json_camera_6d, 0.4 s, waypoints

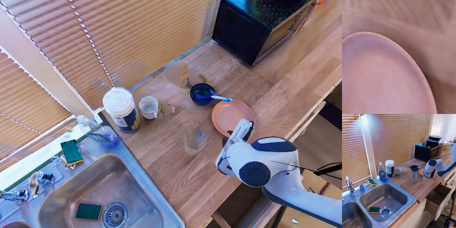R 237 93 781, 9 -17 98, -46 87 19, 26. Camera 1025, 0 -44 -90
{"arm": {"position": [0.237, 0.093, 0.781], "rotation": [0.881, 0.473, -0.001, -0.464, 0.865, 0.189], "gripper": 0.026}}

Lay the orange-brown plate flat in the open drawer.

{"arm": {"position": [0.229, 0.086, 0.805], "rotation": [0.874, 0.485, 0.010, -0.479, 0.860, 0.176], "gripper": 0.024}}
